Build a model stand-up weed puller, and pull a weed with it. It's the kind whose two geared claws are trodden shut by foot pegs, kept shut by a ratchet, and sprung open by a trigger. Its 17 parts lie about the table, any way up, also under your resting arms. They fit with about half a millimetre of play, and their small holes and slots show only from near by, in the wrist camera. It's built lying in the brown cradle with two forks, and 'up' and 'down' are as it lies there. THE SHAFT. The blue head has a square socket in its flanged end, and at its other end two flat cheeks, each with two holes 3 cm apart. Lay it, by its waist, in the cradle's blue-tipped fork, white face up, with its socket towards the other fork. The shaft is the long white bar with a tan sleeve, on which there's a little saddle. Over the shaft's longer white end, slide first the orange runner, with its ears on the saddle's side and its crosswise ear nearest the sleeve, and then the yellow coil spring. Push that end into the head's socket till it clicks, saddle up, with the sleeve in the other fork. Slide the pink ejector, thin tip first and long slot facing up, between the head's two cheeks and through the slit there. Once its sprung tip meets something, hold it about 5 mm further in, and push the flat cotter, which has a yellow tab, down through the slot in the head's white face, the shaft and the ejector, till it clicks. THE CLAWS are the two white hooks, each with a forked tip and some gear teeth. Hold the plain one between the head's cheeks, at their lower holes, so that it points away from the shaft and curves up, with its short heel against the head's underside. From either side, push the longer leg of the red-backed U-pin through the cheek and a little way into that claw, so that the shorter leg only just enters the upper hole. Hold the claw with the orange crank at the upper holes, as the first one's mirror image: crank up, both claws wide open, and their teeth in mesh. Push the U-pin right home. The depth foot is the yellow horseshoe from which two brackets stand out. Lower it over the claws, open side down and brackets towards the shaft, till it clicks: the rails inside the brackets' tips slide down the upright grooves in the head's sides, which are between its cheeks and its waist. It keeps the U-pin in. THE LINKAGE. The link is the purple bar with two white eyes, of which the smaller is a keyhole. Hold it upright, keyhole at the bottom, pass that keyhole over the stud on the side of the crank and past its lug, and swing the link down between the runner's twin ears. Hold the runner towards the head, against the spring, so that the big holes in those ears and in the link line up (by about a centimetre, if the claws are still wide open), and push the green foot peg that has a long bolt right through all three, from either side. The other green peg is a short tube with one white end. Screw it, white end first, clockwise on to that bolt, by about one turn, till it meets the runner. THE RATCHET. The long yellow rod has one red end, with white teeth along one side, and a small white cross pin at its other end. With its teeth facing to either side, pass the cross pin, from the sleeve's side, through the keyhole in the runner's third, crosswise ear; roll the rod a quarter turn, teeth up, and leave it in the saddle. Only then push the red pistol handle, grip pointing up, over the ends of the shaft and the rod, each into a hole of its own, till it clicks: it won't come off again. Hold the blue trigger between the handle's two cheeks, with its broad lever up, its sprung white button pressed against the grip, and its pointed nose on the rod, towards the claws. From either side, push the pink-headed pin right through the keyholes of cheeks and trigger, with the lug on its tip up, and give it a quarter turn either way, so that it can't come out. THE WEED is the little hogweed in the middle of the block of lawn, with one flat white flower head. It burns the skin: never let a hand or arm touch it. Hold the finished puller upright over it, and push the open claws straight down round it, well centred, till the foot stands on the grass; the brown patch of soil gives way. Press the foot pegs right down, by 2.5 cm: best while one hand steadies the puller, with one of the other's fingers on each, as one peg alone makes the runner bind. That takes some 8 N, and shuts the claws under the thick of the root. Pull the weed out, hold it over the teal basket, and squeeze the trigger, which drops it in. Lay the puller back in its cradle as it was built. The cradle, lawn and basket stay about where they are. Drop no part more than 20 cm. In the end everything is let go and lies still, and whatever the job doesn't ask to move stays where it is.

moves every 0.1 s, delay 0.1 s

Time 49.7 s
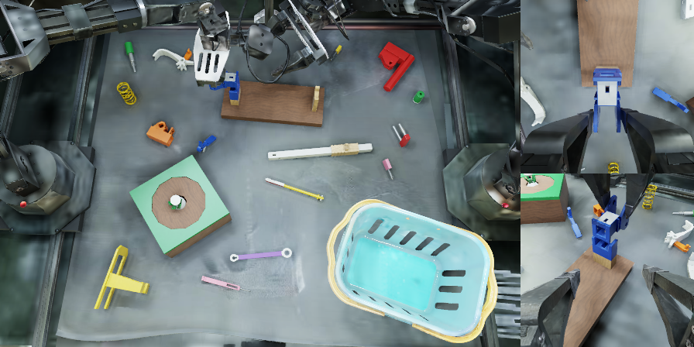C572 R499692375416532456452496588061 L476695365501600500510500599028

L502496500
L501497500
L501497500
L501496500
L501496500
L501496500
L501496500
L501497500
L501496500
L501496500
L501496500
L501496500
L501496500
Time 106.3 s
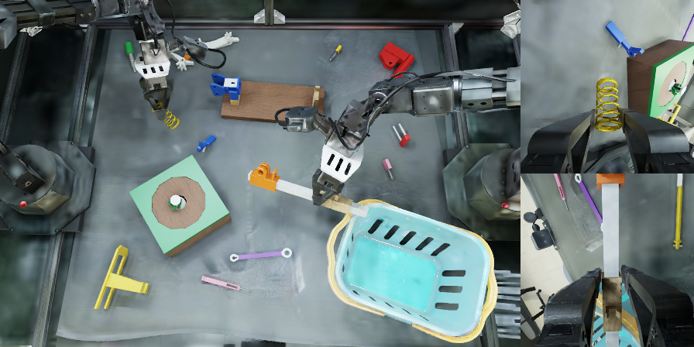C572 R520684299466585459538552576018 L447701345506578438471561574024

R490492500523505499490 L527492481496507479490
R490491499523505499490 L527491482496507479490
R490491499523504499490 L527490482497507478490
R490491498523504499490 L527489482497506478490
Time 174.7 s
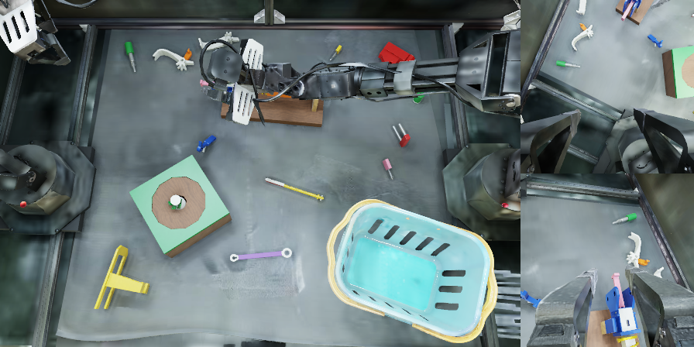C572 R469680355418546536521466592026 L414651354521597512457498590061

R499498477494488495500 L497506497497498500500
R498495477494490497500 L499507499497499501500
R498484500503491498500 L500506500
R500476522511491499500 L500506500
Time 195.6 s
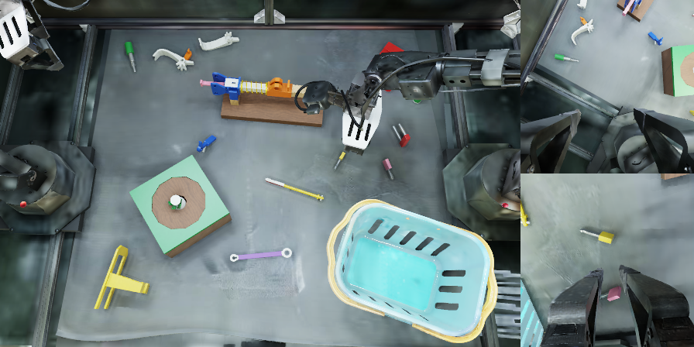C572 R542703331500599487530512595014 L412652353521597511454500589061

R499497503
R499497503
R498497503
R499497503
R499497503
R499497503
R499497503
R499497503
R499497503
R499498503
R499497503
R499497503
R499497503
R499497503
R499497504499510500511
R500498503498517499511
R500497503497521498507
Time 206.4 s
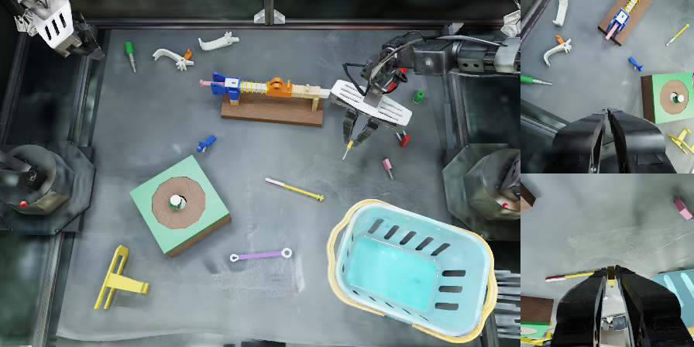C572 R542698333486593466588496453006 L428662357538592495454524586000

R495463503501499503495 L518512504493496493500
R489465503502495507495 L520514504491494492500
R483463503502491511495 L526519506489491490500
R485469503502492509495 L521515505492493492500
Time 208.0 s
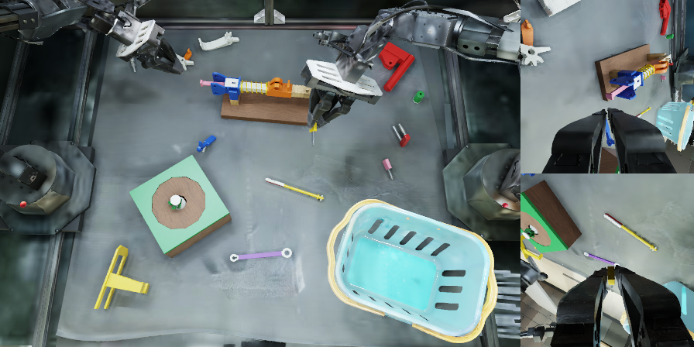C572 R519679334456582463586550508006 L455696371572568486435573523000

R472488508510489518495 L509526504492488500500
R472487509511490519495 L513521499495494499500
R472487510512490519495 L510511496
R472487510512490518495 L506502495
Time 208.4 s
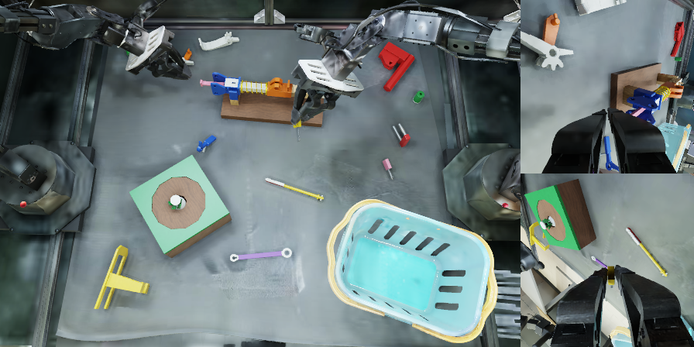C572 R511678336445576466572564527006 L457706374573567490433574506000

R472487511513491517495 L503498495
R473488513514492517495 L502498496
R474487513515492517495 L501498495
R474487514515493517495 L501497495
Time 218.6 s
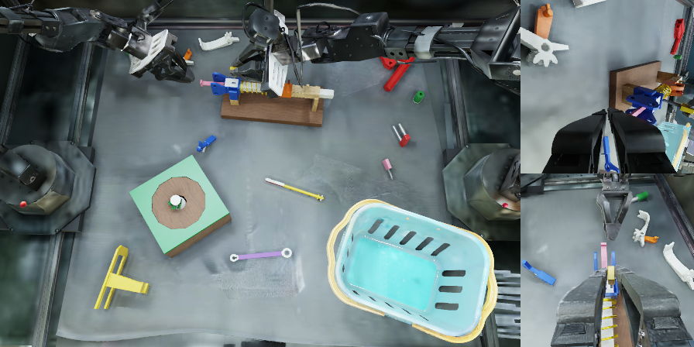C572 R482684365413548513512495599006 L458706373574567489433574507000

R499498500
hold
hold
L501497495
L503493491
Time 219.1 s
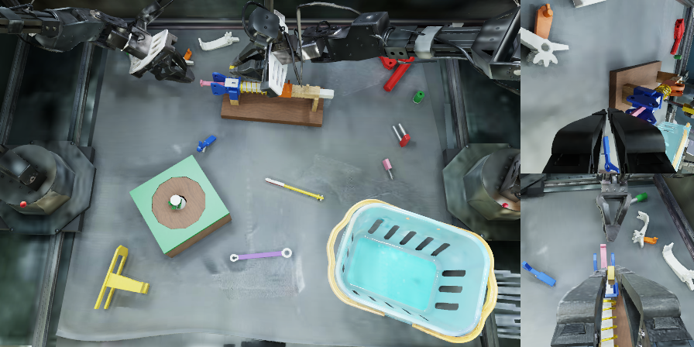C572 R482684365413548513512495599006 L458706373574567489433574507000

L506493489
L508495490
L506497494
L506499497
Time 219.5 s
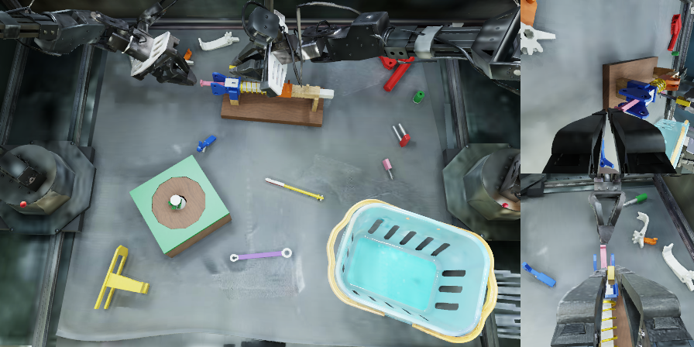C572 R482684365413548513512495599006 L460704370574567489434575508000

L507500499
L506500500
L507500500
L509500501
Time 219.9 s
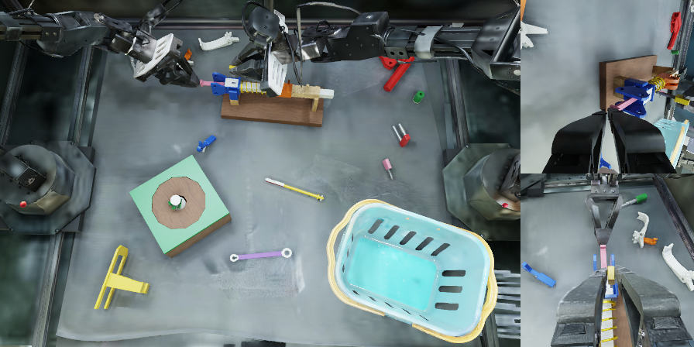C572 R481684365413548513512495599006 L462704369574567489434574508000

L509500502
L507500502
L504500503
L503500503
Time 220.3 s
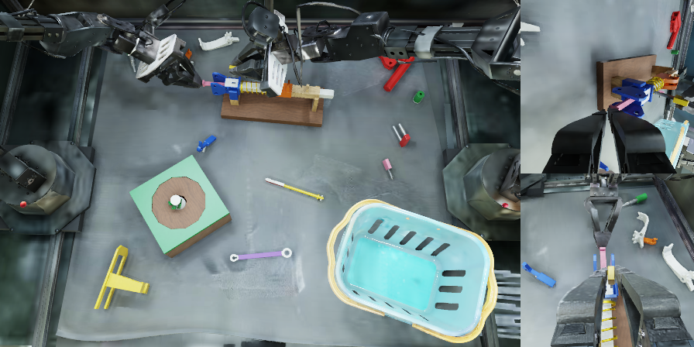C572 R481684365413548513512495599006 L463704368574567489434574507000

L503500503
L503500503
L503500503
L503500503
L503500502
L502500502
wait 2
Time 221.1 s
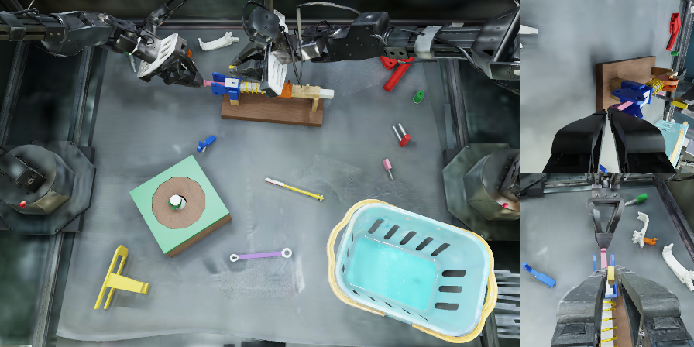C572 R481684365413548513512495599006 L464704369574567489434574507000

hold
R500500499498499499496
R499501496497497498496
R499501496496496498496
R499502498497497497496
R500504500498498498496
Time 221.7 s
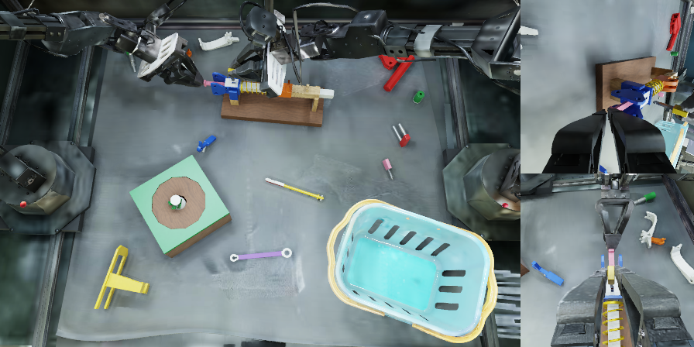C572 R481683363414550508509499600006 L464704369574567489433574507000

R501505503
R501506504
R502506505
R502505506
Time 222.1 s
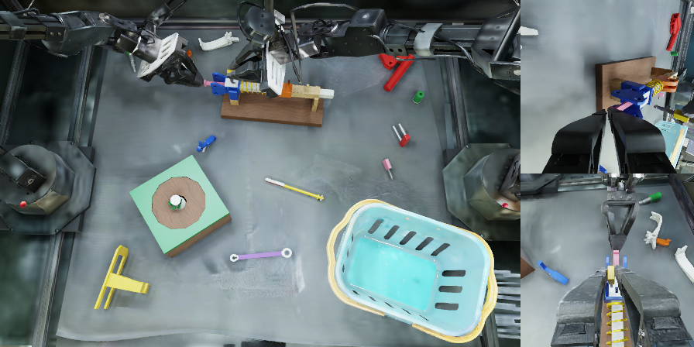C572 R481683362414550506506499600006 L464704369574567489433574507000

R501506506
R501506506
R502505506
R502506505
R502506506
R502506506
R502505506
R502506506
R502506506
R501505505
R501505503
R500503501
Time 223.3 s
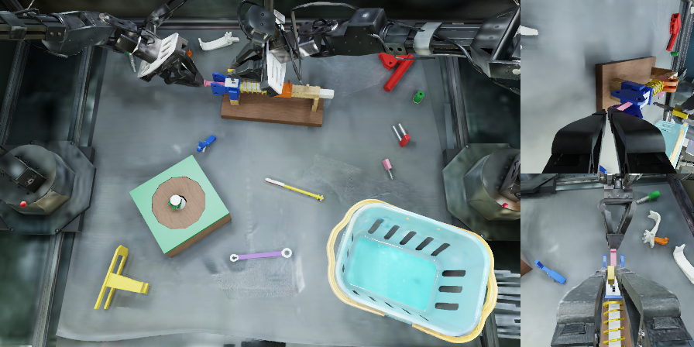C572 R481683363414550506507500600006 L464704369574567489433574507000

R500502501
R500502501
R500502501
R500502501
R500503500
R500502501
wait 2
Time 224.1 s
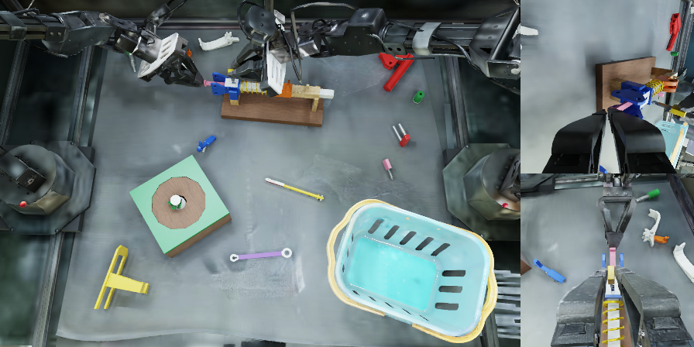C572 R481684363414551506507500600006 L464704369574567489433574507000

hold
R501503501
R501506501
R501505501
R501503500
R501502499
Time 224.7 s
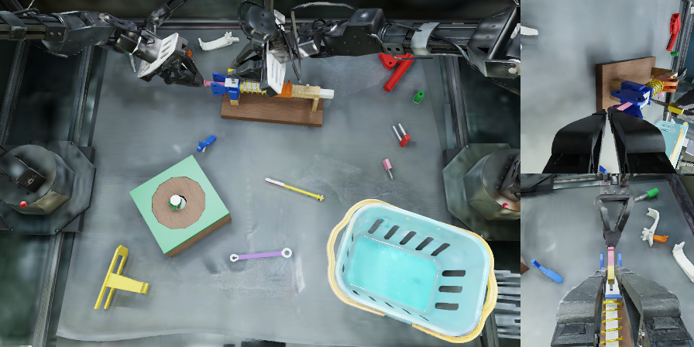C572 R481685364414550507508500600006 L464704369574567489433574507000

R501502499
R501502498
R501502499
R501502499
R501502500
R501502500
R501502500
R501501499
R501501499
R501502499
R501502499
R501502499
R501502499
R501502499
R501502499
R501502499
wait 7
R500502500
R500504499
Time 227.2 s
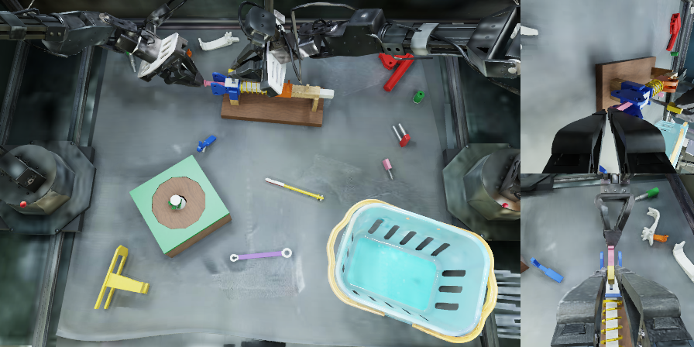C572 R481685363414551506507500600006 L464704369574567489433574507000

R500505500
R500505500
R501505500500500499496
R501506499
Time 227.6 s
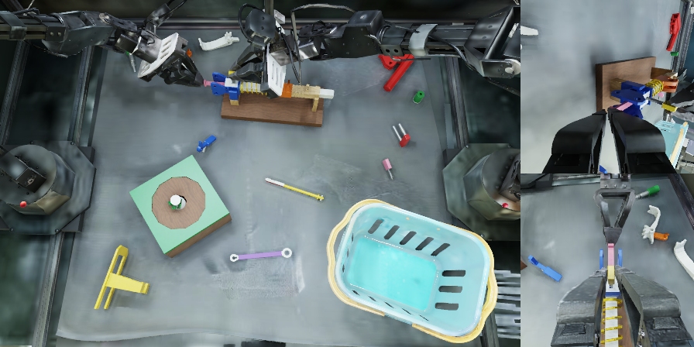C572 R481687363414551506507500600006 L464704369574567489433574507000

R501507499
R501510500
R501510500
R501510500
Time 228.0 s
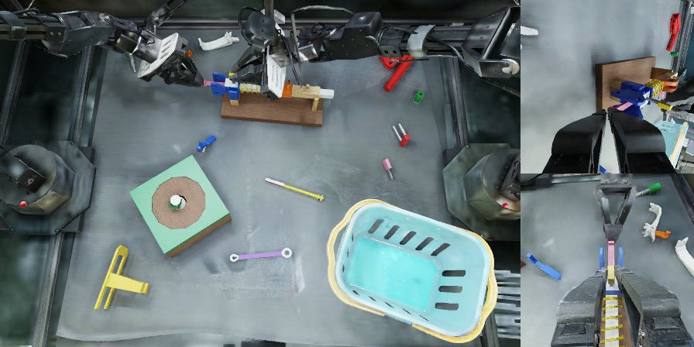C572 R481688363414551506507500600006 L464704369574567489433574507000

R500509500
R500508500
R500509500
R500508500
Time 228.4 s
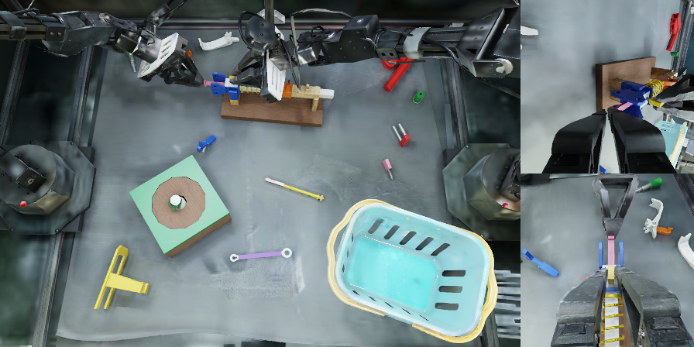C572 R481691363414551506507500600006 L464704369574567489433574507000

R500506499
R501503500
hold
hold
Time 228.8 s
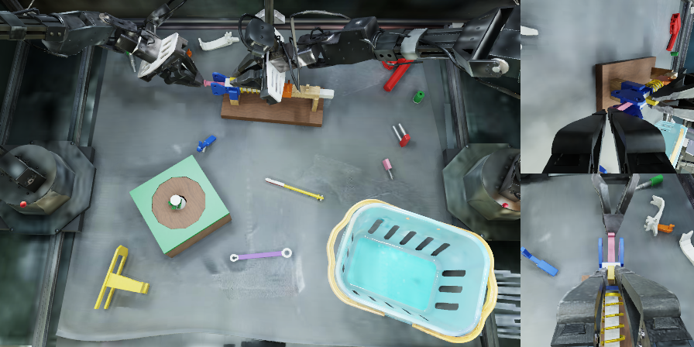C572 R481693363414551506507500600006 L464704369574567489433574507000

hold
R501503499
R502506499501499499496
R502506499
R503509499500500498496
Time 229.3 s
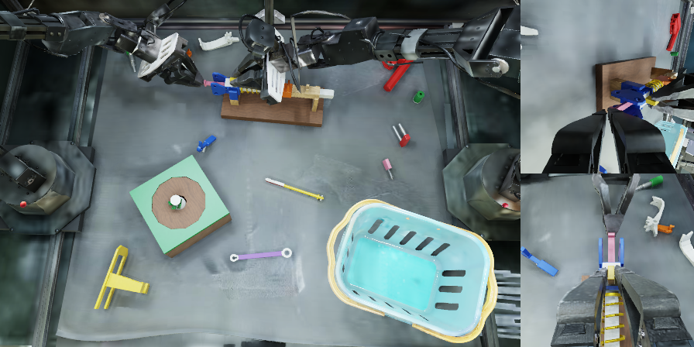C572 R481693363414551506507499600006 L464704369574567489433574507000

R504512500500499497496
R505512500501499496496
R500500500500500500496
hold
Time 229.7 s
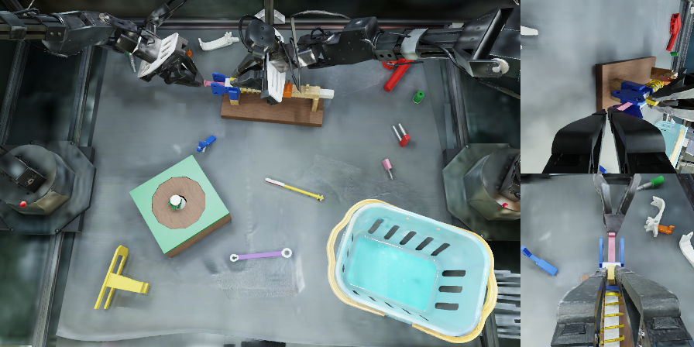C572 R481693363414551506506499600006 L464704369574567489433574507000

hold
hold
hold
R501501499500499499514
R501501499500499499509
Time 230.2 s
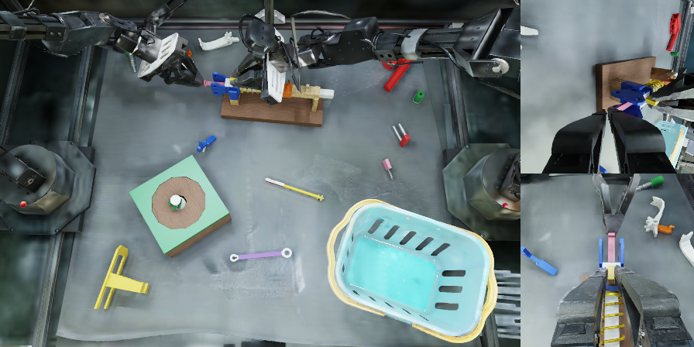C572 R481693363414551506506499600007 L464704369574567489433574507000

R500500500500500500505
hold
hold
hold
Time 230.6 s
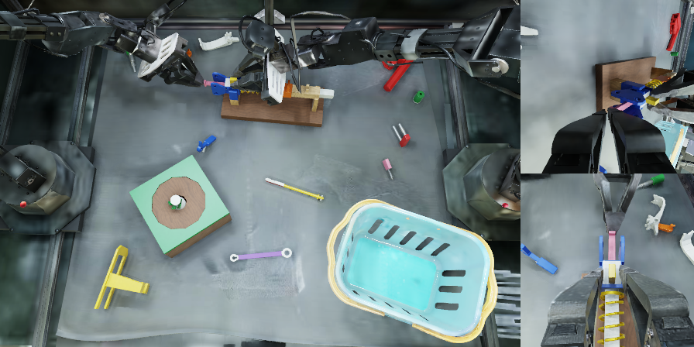C572 R481693363414552506506499600014 L464704369574567489433574507000

hold
hold
R512493500 L488492502501500501500
R523486500 L475485503
R534480504498501500500 L476485505505504502500
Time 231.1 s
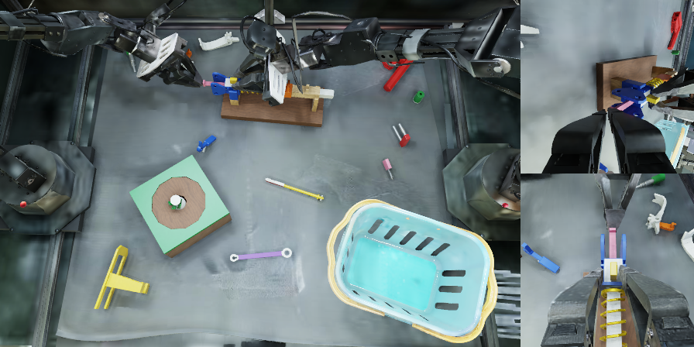C572 R483693362415552505506499600014 L463702369573567488433574508000

R539478509496503500500 L481494505507508504500
R536475510495503501500 L489499503507510506500
R536479509493503500500 L494499505508511505500
R538483508490503499500 L497500507509511505500
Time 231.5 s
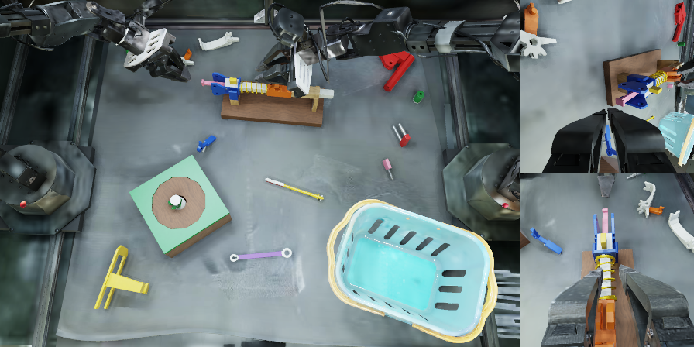C572 R496688365416553505509505599014 L457701370568572487431570519000

R540485508489504498500 L499502507509511505500
R542487506489505497500 L499503508509511506500
R542490504489505496500 L499504507509512506500
R540492502489504496500 L499503508509512506500
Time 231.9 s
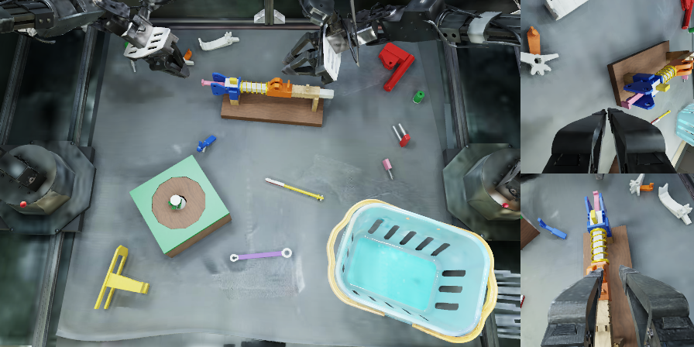C572 R510685367418557501515520597014 L457701373562577486430562534000

R540494500489505495500 L498503509510512506500
R541496498489505494500 L499503510510512506500
R537497498491505494500 L499502510509511505500
R537499496490505493500 L499502511509511506540
